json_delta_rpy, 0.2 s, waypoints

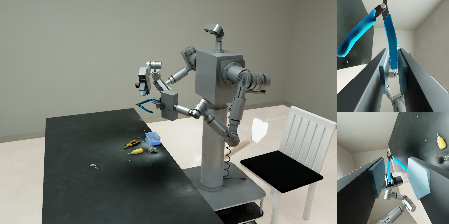R 494 -5 346, 39 83 -39, -25 -31 -92, 33. L 460 135 332, 48 -87 6, 4 9 100, 11. Camera 943 1679 854, -32 -88 -34, -94 34 0

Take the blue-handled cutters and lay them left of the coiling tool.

{"right": {"position": {"x": -1.8, "y": 2.0, "z": -2.0}, "rotation": {"roll": -0.2, "pitch": 0.2, "yaw": 0.2}, "grip": 0.41}, "left": {"position": {"x": 13.6, "y": 18.9, "z": 29.3}, "rotation": {"roll": 7.8, "pitch": -2.0, "yaw": -3.2}, "grip": 0.00}}
